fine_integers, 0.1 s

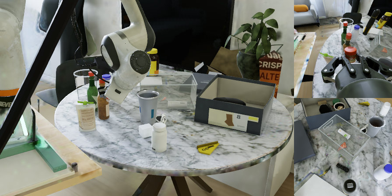R 361 13 135, 13 80 -58, 99 -14 3, 44. Camera -216 -1016 596, 55 75 -38, 81 -59 0
36109,1333,13452,-17788,-15694,-9441,4407

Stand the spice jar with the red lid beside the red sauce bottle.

37302,624,8644,-18016,-13649,-10278,416
